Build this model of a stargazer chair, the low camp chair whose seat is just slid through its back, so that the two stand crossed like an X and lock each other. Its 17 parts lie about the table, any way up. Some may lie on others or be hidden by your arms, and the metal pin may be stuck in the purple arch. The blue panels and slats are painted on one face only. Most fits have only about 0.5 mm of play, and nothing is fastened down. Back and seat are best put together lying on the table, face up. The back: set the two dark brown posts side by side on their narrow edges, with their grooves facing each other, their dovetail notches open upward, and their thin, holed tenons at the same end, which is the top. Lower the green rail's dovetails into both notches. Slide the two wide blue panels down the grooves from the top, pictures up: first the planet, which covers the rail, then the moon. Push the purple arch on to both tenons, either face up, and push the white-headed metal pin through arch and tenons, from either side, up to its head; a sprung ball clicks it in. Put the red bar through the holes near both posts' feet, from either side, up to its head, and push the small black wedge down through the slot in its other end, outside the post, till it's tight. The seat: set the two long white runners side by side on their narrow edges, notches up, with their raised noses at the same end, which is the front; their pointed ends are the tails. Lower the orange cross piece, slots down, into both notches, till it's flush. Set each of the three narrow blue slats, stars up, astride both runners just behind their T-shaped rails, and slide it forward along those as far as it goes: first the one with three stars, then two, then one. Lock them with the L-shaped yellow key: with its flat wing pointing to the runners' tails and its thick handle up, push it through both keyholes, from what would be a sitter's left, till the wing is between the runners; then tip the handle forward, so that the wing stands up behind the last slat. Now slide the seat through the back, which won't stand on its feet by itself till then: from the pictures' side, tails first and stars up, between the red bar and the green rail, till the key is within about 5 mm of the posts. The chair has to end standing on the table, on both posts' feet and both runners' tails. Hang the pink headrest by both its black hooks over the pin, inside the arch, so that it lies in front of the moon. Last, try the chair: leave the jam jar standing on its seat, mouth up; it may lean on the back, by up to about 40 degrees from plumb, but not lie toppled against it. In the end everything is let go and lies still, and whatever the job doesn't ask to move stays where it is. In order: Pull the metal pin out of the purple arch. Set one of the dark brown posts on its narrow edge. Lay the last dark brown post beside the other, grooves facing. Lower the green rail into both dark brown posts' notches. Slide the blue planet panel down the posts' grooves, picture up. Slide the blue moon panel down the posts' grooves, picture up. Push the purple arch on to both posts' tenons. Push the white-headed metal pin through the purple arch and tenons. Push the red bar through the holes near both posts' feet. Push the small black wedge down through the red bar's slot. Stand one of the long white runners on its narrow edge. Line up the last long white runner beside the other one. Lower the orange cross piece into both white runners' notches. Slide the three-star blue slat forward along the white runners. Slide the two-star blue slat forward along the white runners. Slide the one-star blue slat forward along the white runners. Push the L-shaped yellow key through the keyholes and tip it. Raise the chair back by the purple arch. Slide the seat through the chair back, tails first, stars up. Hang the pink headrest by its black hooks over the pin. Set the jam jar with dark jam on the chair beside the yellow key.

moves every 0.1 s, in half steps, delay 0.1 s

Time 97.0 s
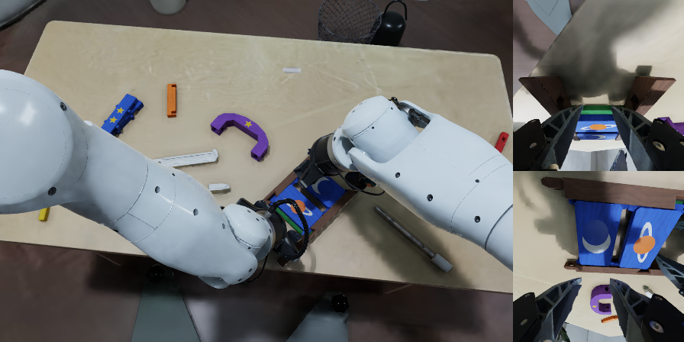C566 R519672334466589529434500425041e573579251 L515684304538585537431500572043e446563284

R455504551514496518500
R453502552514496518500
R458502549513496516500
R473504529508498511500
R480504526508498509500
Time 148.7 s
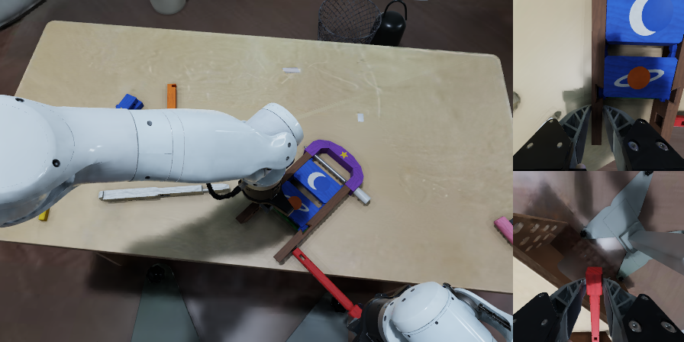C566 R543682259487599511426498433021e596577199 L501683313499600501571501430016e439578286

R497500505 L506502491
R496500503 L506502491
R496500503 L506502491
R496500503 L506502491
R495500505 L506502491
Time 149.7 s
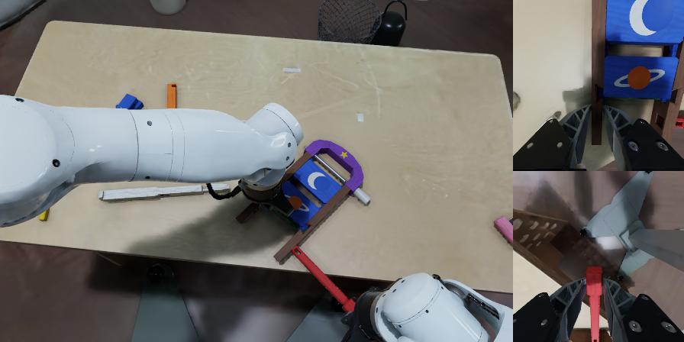C566 R541682262487599511426498433021e595578204 L501683313499600501571501430016e439578286

R492500512 L506502491
R492500510 L506502491
R491500508 L506502491
R492500510 L506502491
R492500510 L506502491
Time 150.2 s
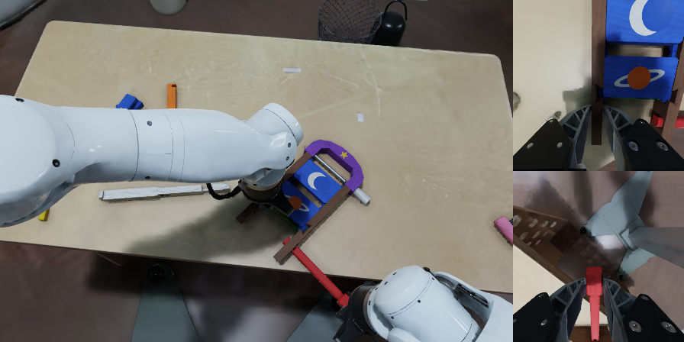C566 R539682265487599511426498433021e595577208 L501683313499600501571501430016e439578286

R492500510 L506502491
R492500510 L506502491
R491500508 L506502491
R492500510e497490525 L506502491
R492500510e495488527 L506502491
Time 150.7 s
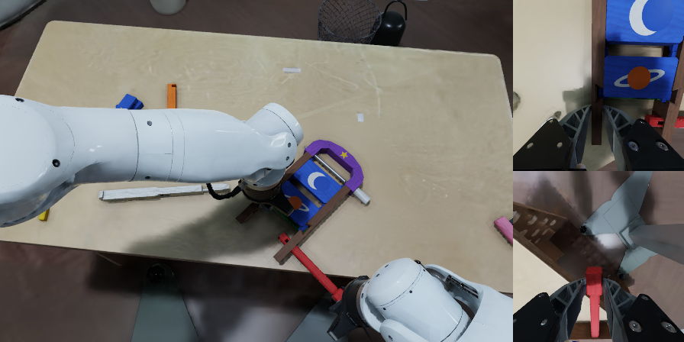C566 R536682267487599511426498433021e594577212 L501683313499600501571501430016e439578286

R494500509 L506502491
R494500509 L506502491
R492500510 L506502491
R492500510 L506502491
R492500510 L506502491
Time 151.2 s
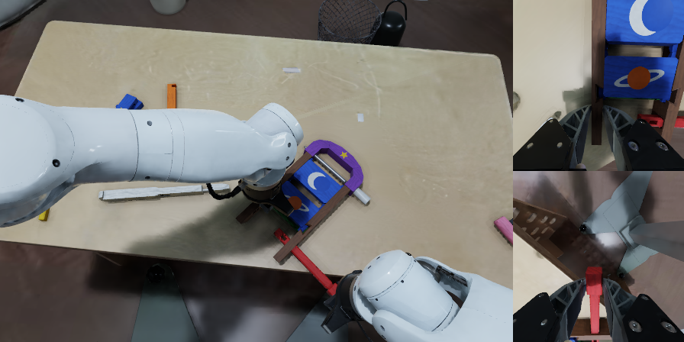C566 R534682269487599511426498433021e593576217 L501683313499600501571501430016e439578286

R490500510e493488526 L506502491
R492500510e493484526 L506502491
R496500509 L506502491
R494500509 L506502491
R494500509 L506502491
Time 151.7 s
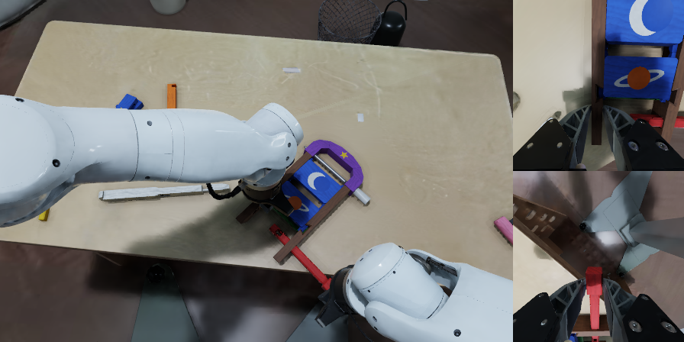C566 R532682271487599511426498433021e592574222 L501683313499600501571501430016e439578286

R492500510 L506502491
R490500510 L506502491
R492500510e490486524 L506502491
R492500510e491484526 L506502491
R494500509 L506502491
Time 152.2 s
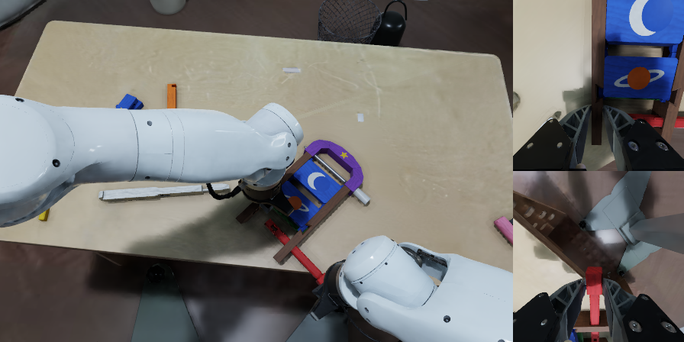C566 R530682274487599511426498433021e590573226 L501683313499600501571501430016e439578286

R494500509 L506502491
R492500510 L506502491
R490500510 L506502491
R492500510 L506502491
R492502510e490488520 L506502491
